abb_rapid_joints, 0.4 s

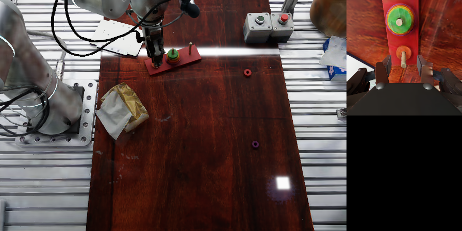R joints -4 -18 39 150 -34 70 49, 296 166 54, -1 -1 -100, 30 -96 0, 44. Camera 360 -353 847, -1 38 -93, 100 0 0
MoveAbsJ [-4.0,-17.6,38.6,150.4,-34.0,70.1,49.2], vmax, fine, tool0;
g_MoveTo 44.4;

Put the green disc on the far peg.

MoveAbsJ [-5.0,-18.5,40.7,146.5,-32.7,67.1,47.8], vmax, fine, tool0;
g_MoveTo 44.7;
